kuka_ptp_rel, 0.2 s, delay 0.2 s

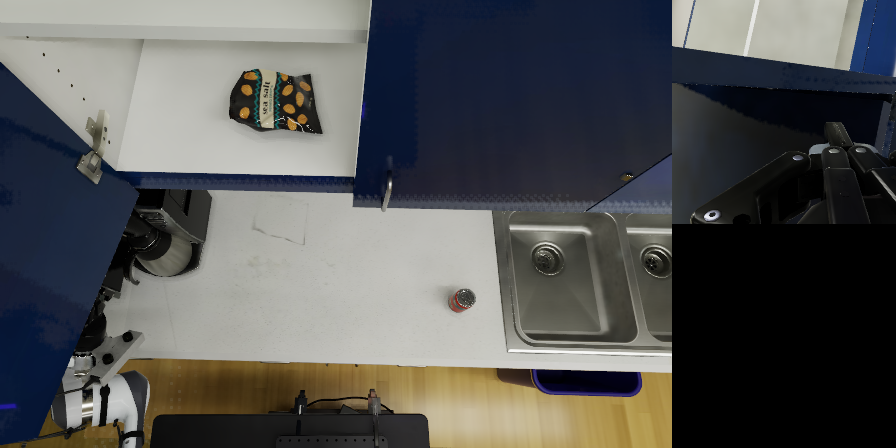R joints -61 -66 107 -103 -78 94 47, 450 451 514, 54 -37 75, 72 -26 -64, 0. Camera 276 -12 1327, 34 0 -94, -1 -100 0

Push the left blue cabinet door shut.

PTP_REL {A1 3.04, A2 1.79, A3 -4.14, A4 -2.92, A5 -1.56, A6 2.22, A7 -1.14}
